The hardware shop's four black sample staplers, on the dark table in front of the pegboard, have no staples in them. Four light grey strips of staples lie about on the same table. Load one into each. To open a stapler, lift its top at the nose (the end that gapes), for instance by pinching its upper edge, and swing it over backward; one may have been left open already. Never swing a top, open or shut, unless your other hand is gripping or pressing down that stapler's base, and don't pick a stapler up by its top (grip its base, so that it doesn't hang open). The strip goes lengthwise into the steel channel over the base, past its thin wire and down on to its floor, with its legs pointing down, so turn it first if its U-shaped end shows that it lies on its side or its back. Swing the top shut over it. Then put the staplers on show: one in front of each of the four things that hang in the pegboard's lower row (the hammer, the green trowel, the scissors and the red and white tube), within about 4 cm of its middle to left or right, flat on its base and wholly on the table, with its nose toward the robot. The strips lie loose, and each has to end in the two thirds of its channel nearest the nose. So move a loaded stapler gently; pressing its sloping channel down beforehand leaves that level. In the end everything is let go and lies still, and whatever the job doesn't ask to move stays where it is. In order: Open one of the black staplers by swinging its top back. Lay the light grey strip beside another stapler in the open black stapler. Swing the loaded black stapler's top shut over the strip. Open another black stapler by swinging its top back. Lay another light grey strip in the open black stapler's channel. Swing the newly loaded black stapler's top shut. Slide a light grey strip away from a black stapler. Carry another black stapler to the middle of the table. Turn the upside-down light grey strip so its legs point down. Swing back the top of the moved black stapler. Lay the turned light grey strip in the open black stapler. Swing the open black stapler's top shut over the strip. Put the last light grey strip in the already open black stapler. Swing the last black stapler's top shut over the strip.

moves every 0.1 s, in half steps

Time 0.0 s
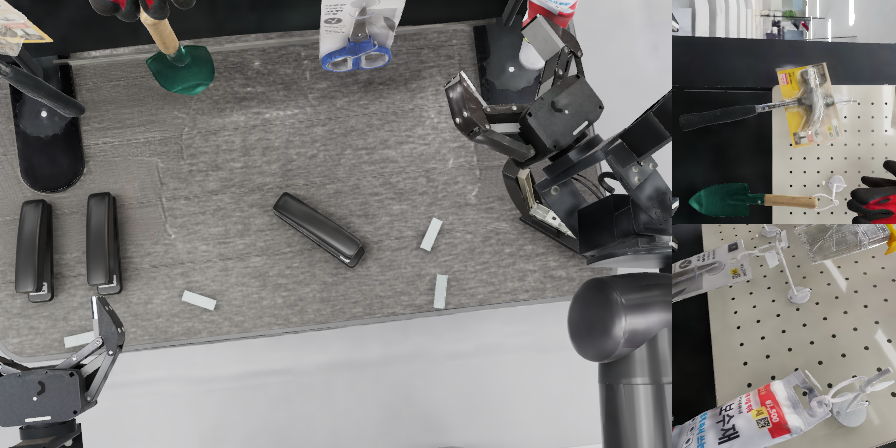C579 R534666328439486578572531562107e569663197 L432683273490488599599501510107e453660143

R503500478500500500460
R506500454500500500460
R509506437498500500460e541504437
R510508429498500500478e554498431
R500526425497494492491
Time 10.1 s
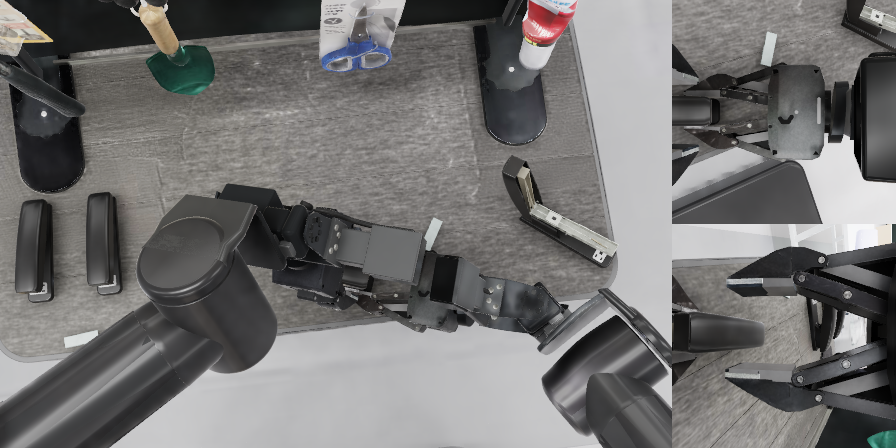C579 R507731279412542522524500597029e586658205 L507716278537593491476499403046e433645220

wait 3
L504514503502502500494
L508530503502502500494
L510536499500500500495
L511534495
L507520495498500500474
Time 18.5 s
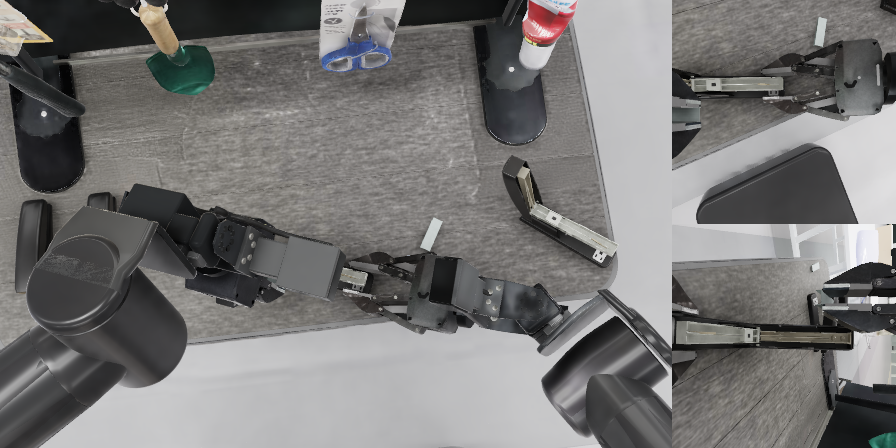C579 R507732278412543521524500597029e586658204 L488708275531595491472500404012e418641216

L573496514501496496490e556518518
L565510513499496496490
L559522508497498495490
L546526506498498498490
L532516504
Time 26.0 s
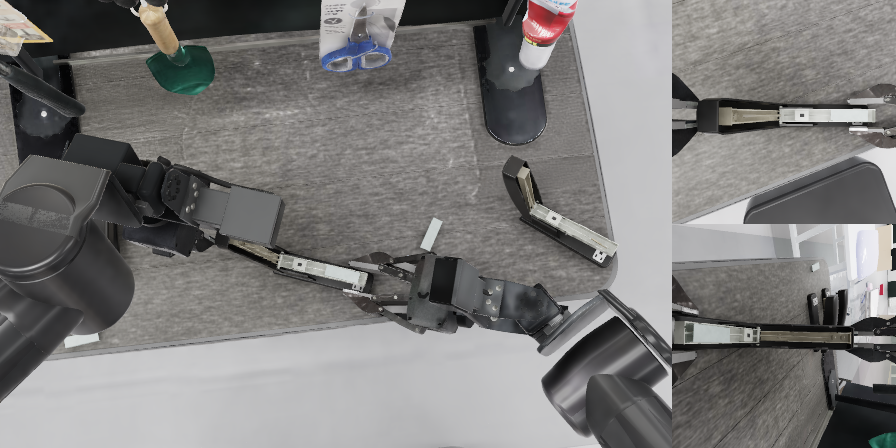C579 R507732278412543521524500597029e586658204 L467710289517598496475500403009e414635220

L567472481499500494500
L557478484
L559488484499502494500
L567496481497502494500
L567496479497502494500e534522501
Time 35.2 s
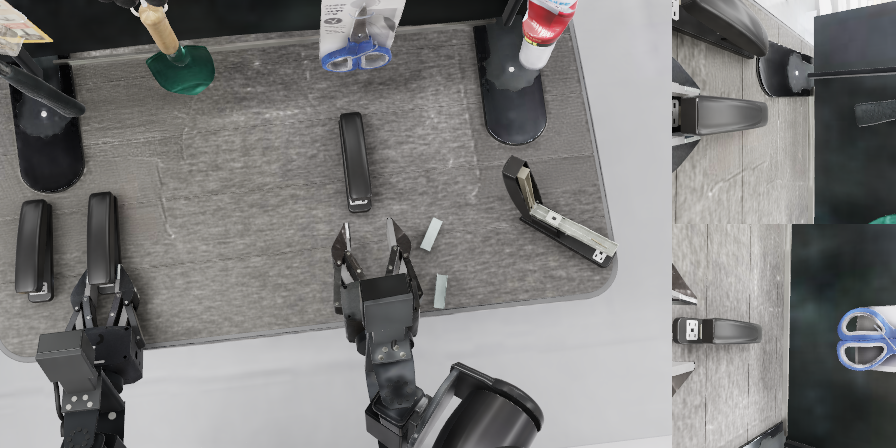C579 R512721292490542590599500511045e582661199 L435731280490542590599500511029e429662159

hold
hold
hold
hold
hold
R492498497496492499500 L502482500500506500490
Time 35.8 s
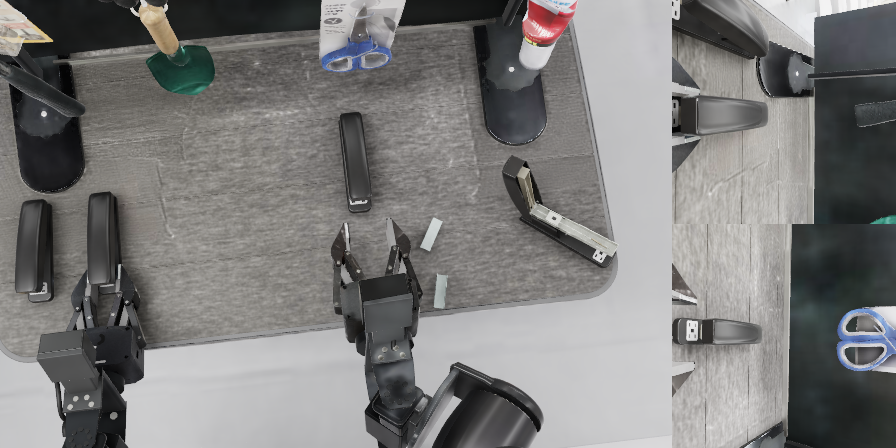C579 R511721291489543590599501512045e582660199 L435731280490542590599500511029e429661159

R484498496492484499500 L506466499500510500490
R482494498492474497500 L519470496500522500490
R478494497491468495500 L529488494500532500490
R478492497491468495500 L529498492500534500490
R478490499491468495500 L529500492502536500490
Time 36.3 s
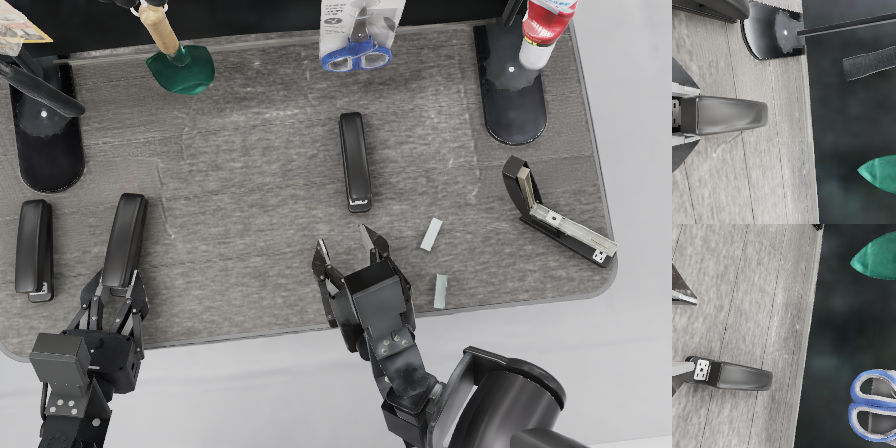C579 R504721288470551581594501534045e589658203 L441727279510543590599499490029e421659157

R478490499491466495500 L527498494502536502490
R478490499491466493500 L527498496500534502490
R478490501491466491500 L529496496502534500490
R476488501493466493500 L529496496502536500490
R475488503493468491500 L527500496500536502490
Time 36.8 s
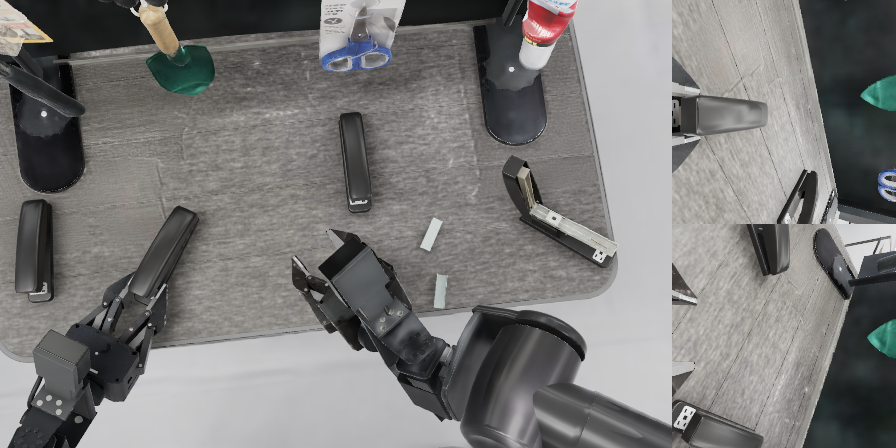C579 R496721285449563559576501565045e593652214 L449728276541542580589499455029e414656162

R476492501493468489500 L527498498502534502490
R473488502495466491500 L529496498502534500490
R475488503495466491500 L529498496502536500490
R477492505496468487500 L526498500502536500490
R475492505496468487500 L526498500502534502490
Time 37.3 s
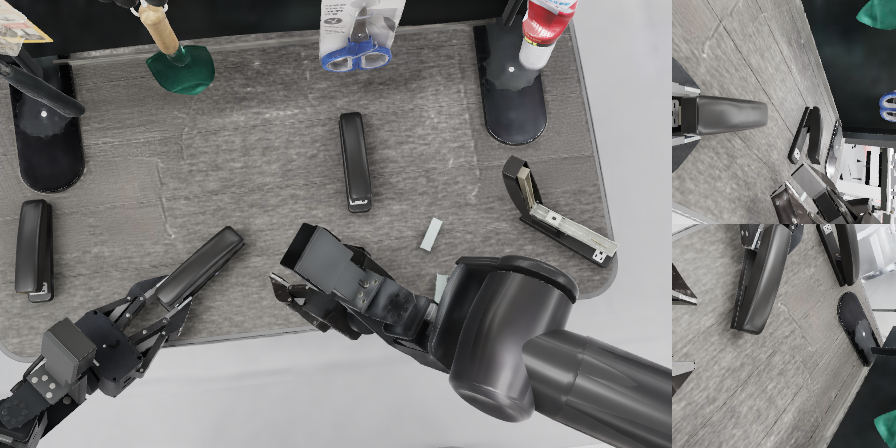C579 R489720281440572536552502585045e591646225 L457728274565542563570499428029e412655171

R471488502498466488500 L528496500502534502490
R473490504498468488500 L529496498502536500490
R471490504498468488500e464480542 L526500500502532500490
R471490502500466488500e460480539 L526502502500528500490
R470490500500466488500 L518512502500518500490
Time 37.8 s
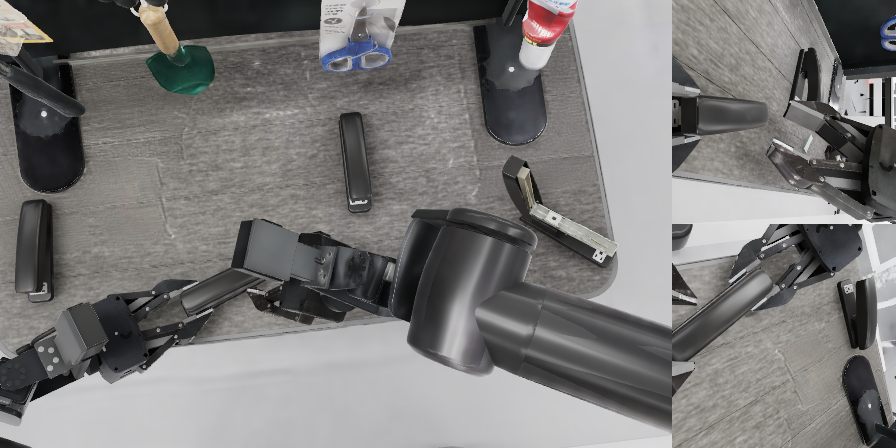C579 R482719278440579513523502597045e582641235 L464729272580543542546500411029e413655181

R472494500500468486500 L509522505502508500490
R469492502502468486500 L506518501
R469492502502466486500 L504504503
R469490502504466486500
R469490502504466486500
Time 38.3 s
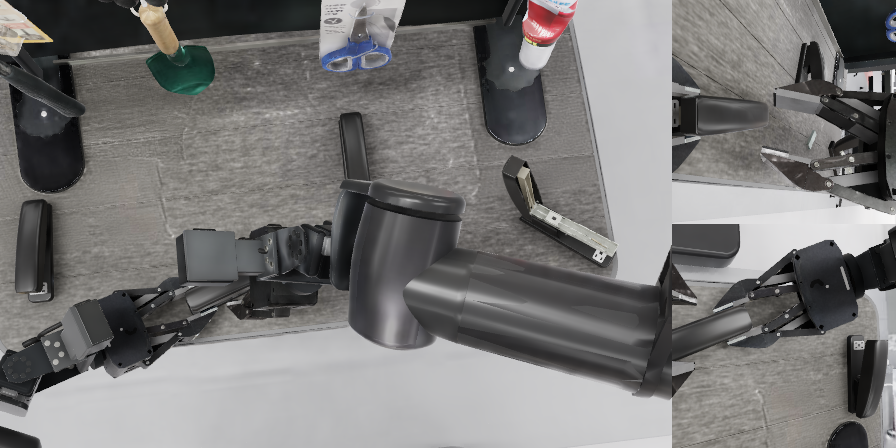C579 R475719275450586495492502600045e570634244 L464731272581542540544500410029e416656185

R470492500504466486500
R471492502506468489500
R481494505505480493500
R485496506505484495500
R488496502505484493500
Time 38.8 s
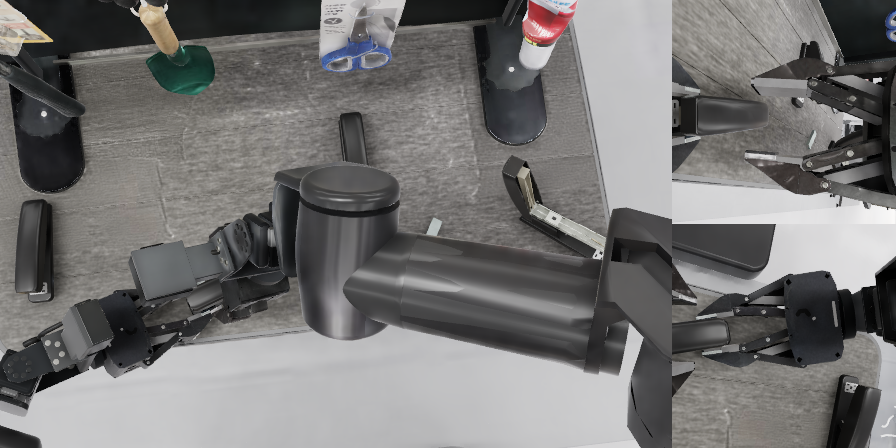C579 R469718274459590486470501595045e560629248 L464731272581542540544500410029e416656185

R486496502505484493500
R486496502503484494500
R487496504503486494500
R487496504505486495500
R490496503505488497500e482500498
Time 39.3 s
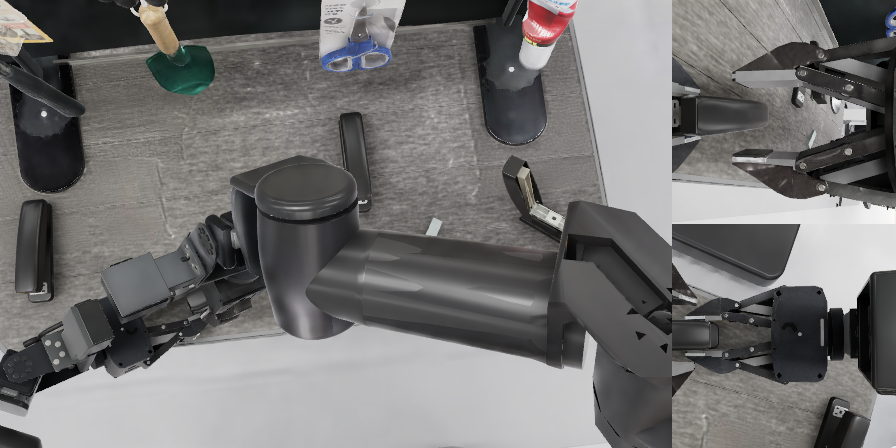C579 R466717273466593483457501590045e553626249 L464731272581542540544500410029e416656185

R495498505502494498500e492504497
hold
hold
hold
hold
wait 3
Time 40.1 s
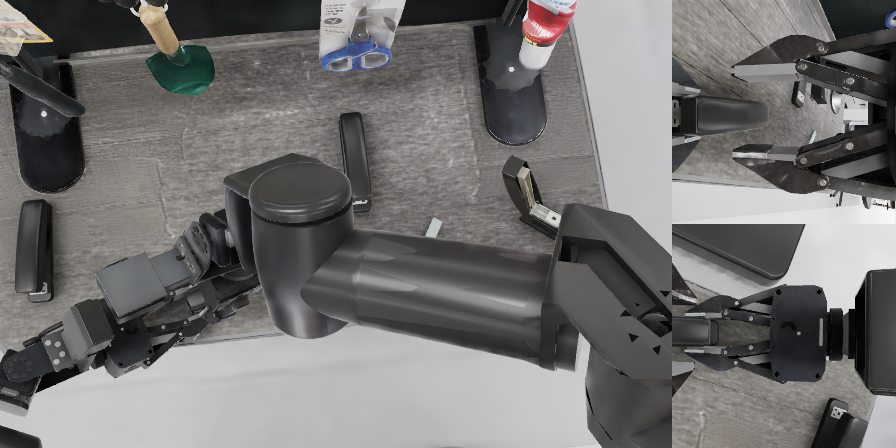C579 R466717273467593483456501590045e552627248 L464731272581542540544500410029e416656185

hold
R496514497500502500495
R493530495500502500495
R491536491
R491534491
R495520495500500500474
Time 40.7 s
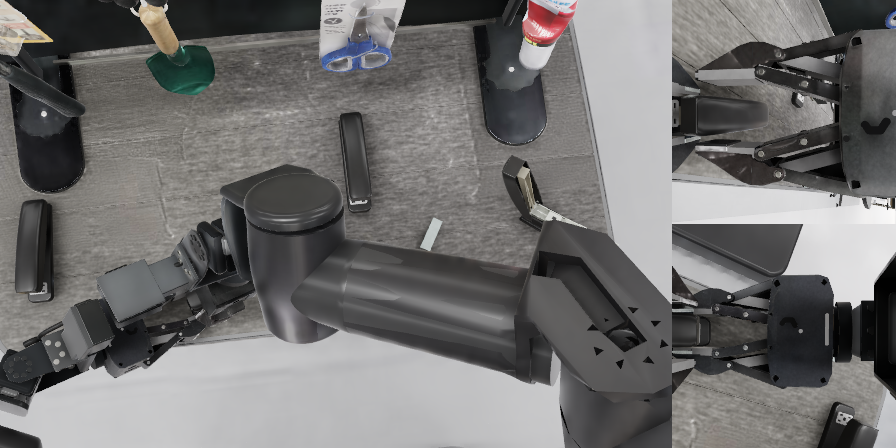C579 R464724272466593483457500590037e548630246 L464731272581542540544500410029e416656185

R497508495500500500474
R500502500500500500483
R500502500502500500490
R507480505500502502490
R517460508500500502490
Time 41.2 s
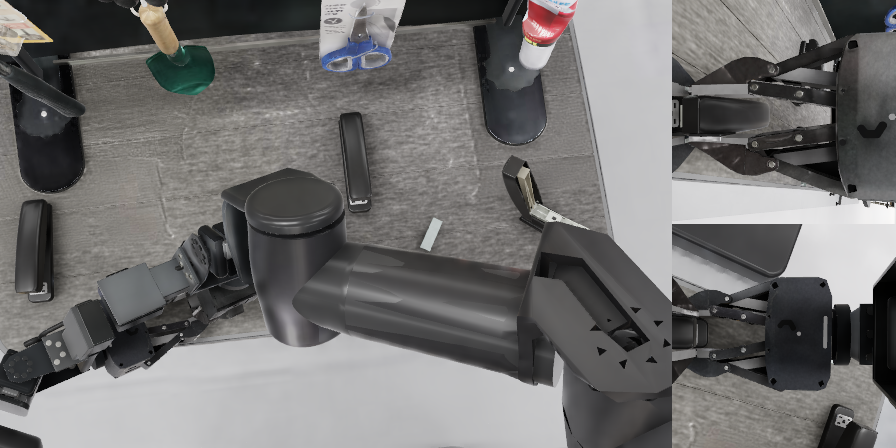C579 R464722272466592483457500590026e550630246 L465731272582542540544500410029e416656185

R534440519499500504490
R549432529497500504490e574482520 L496504501
R562446535497502504490e575486514 L494504499
R568462537 L494502499
R556478530500502500490 L496502499
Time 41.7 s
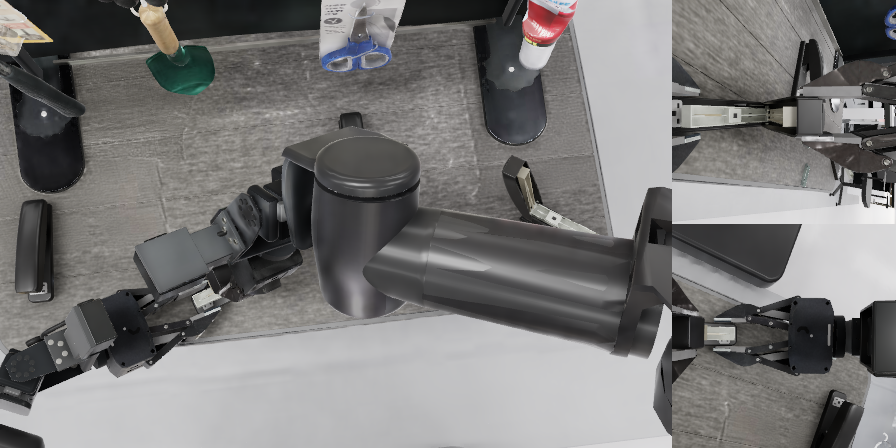C579 R474709277462590481456500590026e565625250 L465731272581542540544500410029e417656185

R560488532500502502490
R570492536
R564496533498502500490
R560508532
R566518533498502502490
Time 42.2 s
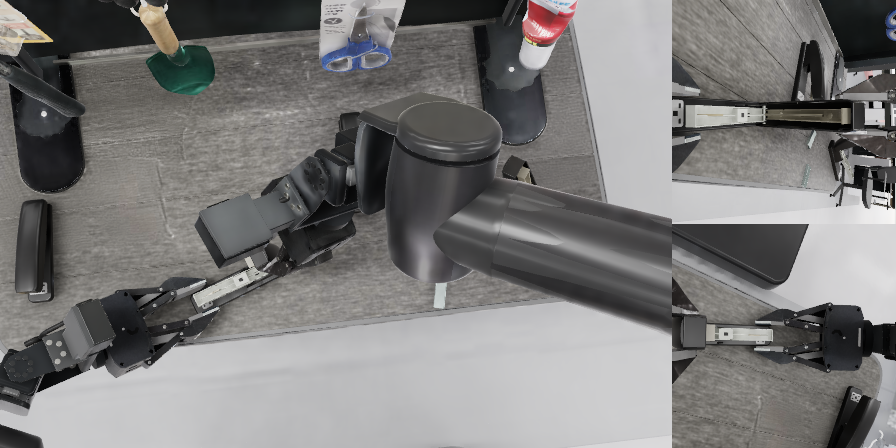C579 R486707283458589479455500589026e575623251 L465731272581542540544500410029e417656185

R562520531
R557526526
R551532523500504500490
R542528518500504498521
R525520507499504496521
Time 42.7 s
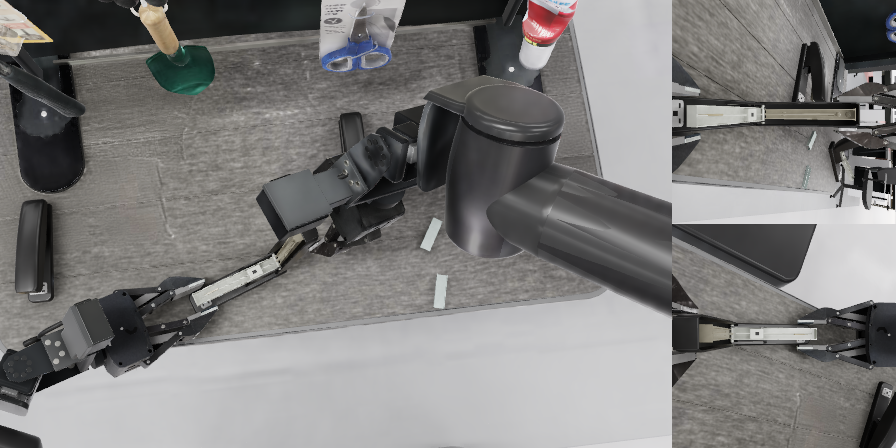C579 R497712289458588480457500590036e579624249 L464731273581542540544500410029e416656185

R504504499498500500515
hold
hold
hold
hold
R510480503500500500515
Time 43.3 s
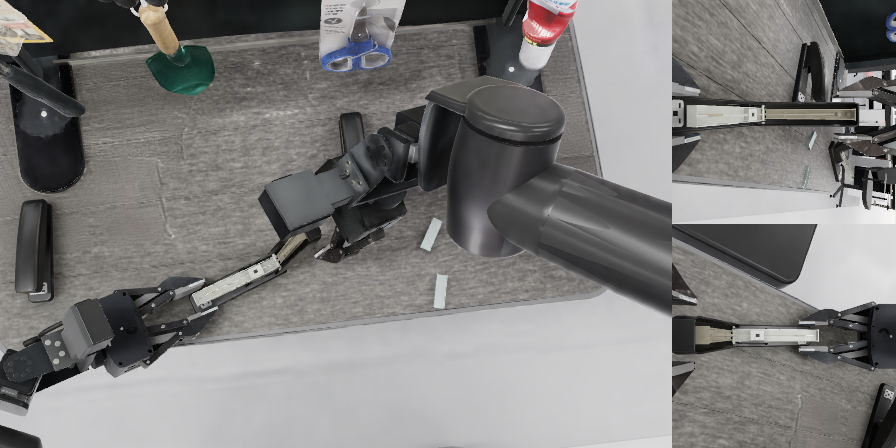C579 R497712288458588479457501590048e580624249 L464731273581542540544500410029e416656185

R519460509500500500515
R532450515502504498510
R543452514505508495500
R551488497508516487500
R554520485509524481500e543506480
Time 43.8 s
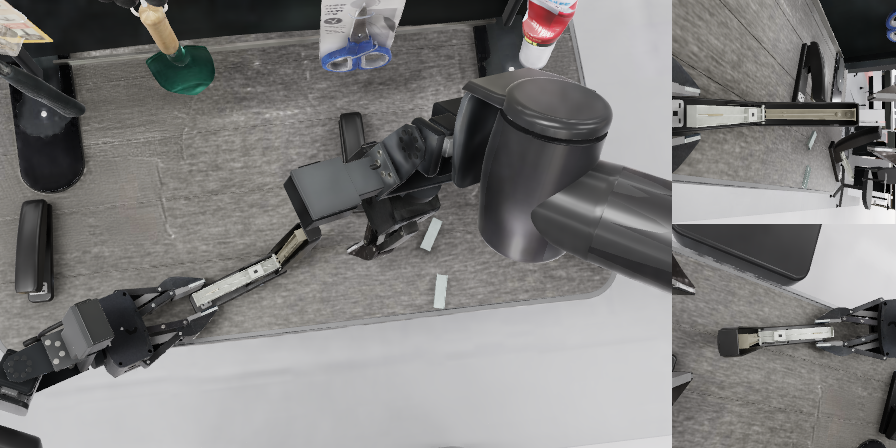C579 R506705290461591485464500593060e588619249 L464731273581542540544500410029e416656185

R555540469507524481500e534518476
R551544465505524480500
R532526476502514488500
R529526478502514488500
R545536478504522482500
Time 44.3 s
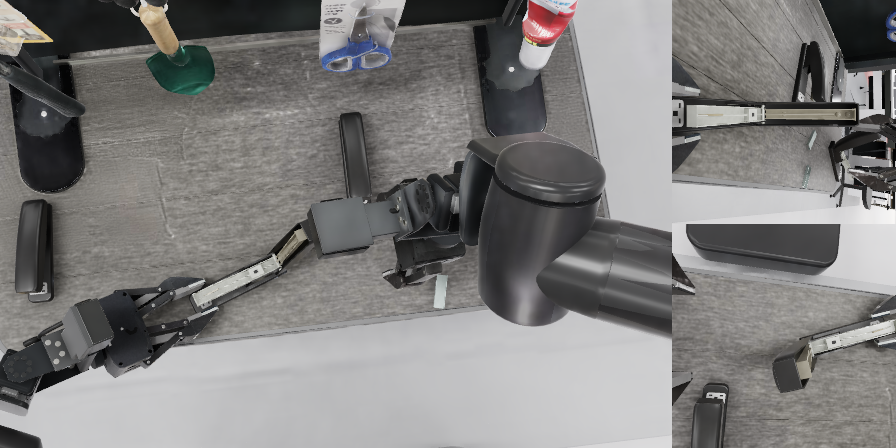C579 R519714284476597497485500599060e593623245 L464731273581542540544500410029e416656185

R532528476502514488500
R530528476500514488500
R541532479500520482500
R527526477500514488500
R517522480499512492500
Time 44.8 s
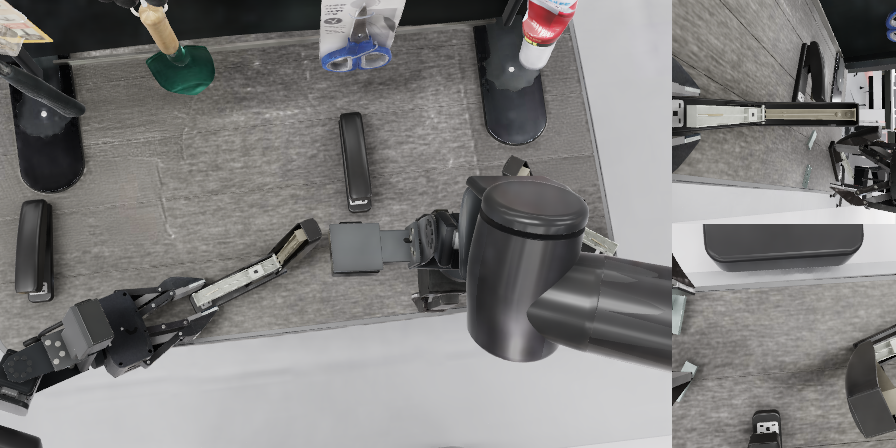C579 R528721279488599500499500600060e593627242 L464731273581542540544500410029e416656185

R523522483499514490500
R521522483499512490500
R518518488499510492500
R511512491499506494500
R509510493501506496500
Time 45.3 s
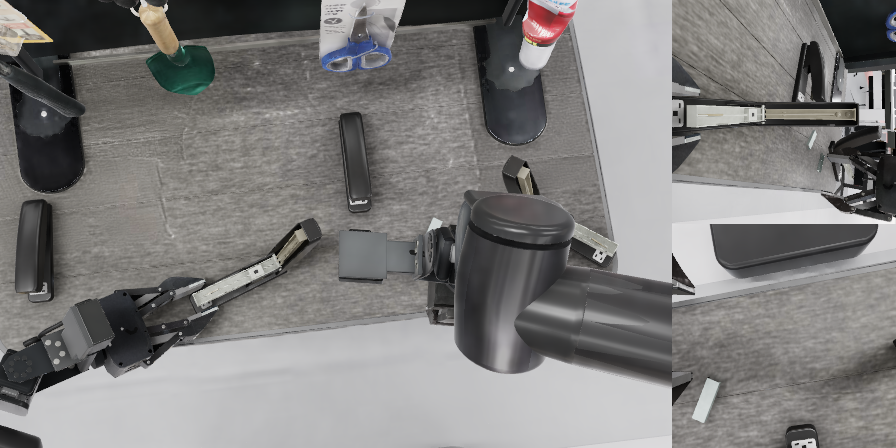C579 R533726276496600500509500600060e592630241 L464731273581542540544500410029e416656185

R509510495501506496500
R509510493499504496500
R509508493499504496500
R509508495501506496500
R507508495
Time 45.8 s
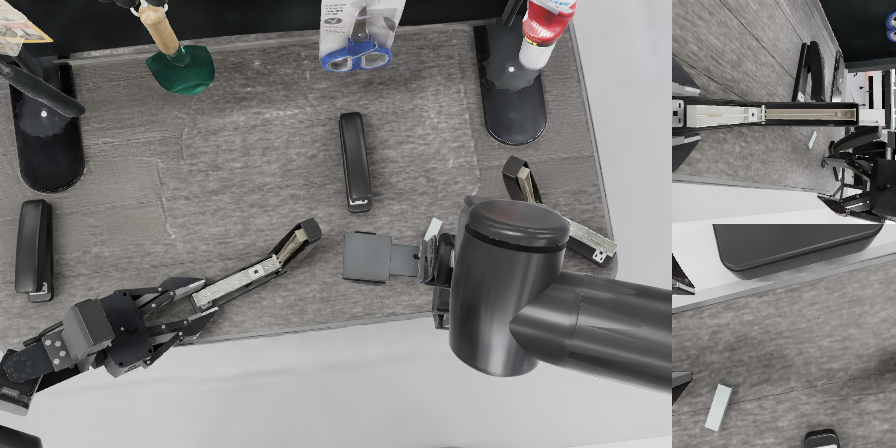C579 R535728275500600500513500599060e591632240 L464731273581542540544500410029e416656185

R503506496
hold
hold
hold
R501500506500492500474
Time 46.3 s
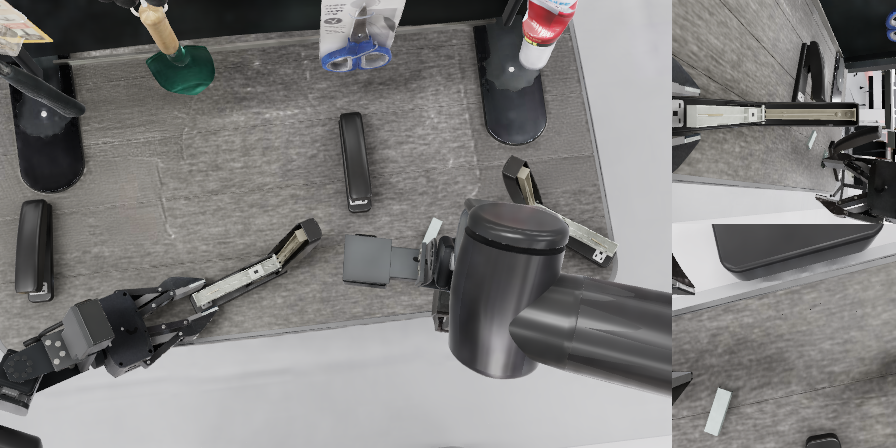C579 R535728274499600500512500599056e591632240 L464731273581542540544500410029e416656185

R499498510500482502474
R502496518501472504483
R503494525503466506500
R505494525501464506500
R505494525501464506500
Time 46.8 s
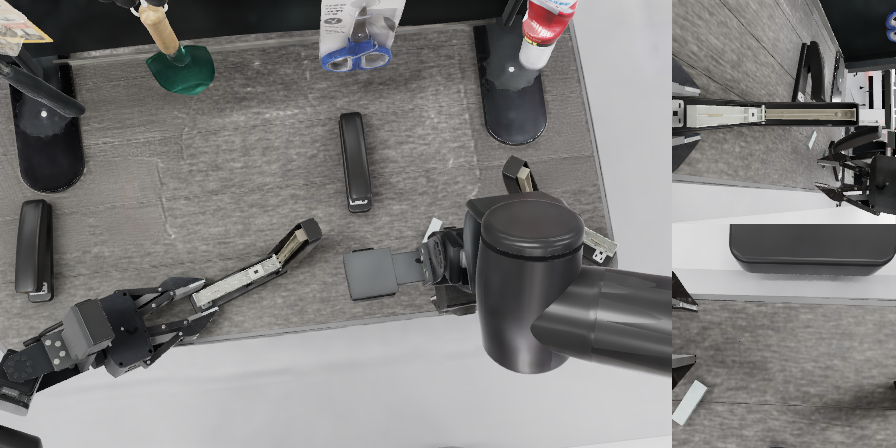C579 R533728277493600498484501599035e594626243 L464731273581542540544500410029e416656185

R504494527501464506500
R505496525499464506500
R504496527499464506500
R505496525497464506500
R503496525497464504500
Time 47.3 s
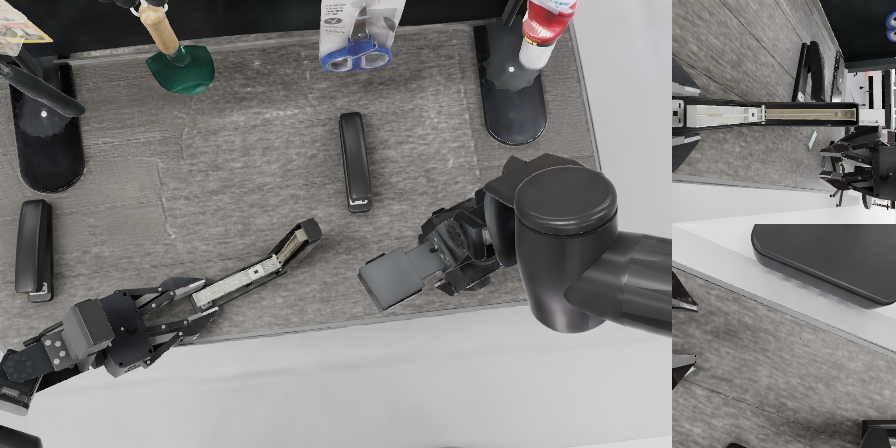C579 R533727282487599492451501587035e595621245 L464731273581542540544500410029e416656185

R500496526497464504500
R497496524497462506500
R499496524497464506500
R499496524495464503500
R497496524495466503500
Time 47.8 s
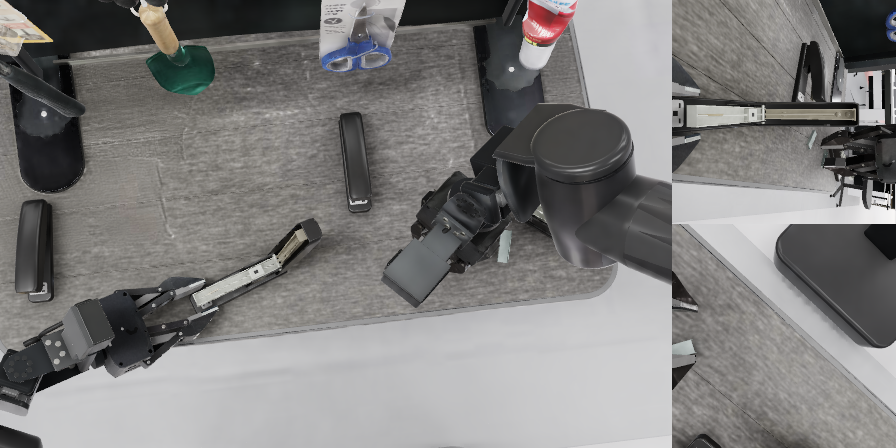C579 R532727286486598483425501566035e589620248 L464731273581542540544500410029e416656185

R498498518500480502500
R498498514498480502500
R496498512495472503500
R498498518498478502500
R498500516498480500500
